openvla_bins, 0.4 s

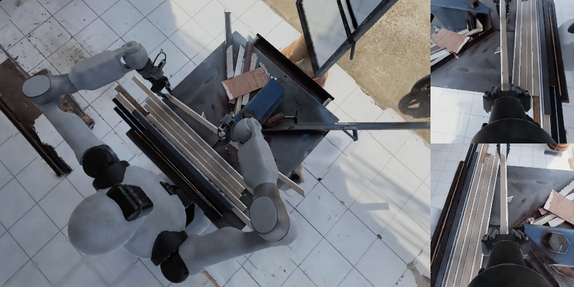R 39 -38 1183, -26 0 97, 59 -79 16, 28. L -225 -230 1224, 29 39 87, -59 79 -16, 28. Camera 1219, 0 -20 -98

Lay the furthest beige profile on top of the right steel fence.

145 136 126 125 133 122 0 142 141 125 127 130 122 0
